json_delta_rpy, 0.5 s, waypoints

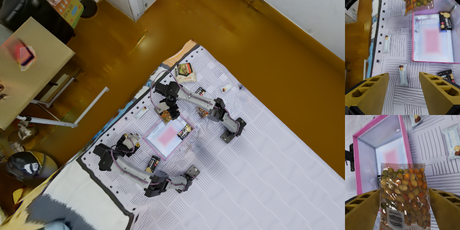R 391 16 135, -24 50 -83, 94 -11 -33, 85. L 417 280 176, 13 -53 -84, -99 -9 -9, 60. Camera 281 84 1085, 9 -8 -99, -70 -71 0

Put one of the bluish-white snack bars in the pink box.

{"right": {"position": {"x": -29.7, "y": 51.5, "z": 32.4}, "rotation": {"roll": 6.0, "pitch": -4.9, "yaw": -0.3}, "grip": 0.79}, "left": {"position": {"x": 20.6, "y": 34.0, "z": -62.4}, "rotation": {"roll": -1.6, "pitch": 3.0, "yaw": -0.2}}}
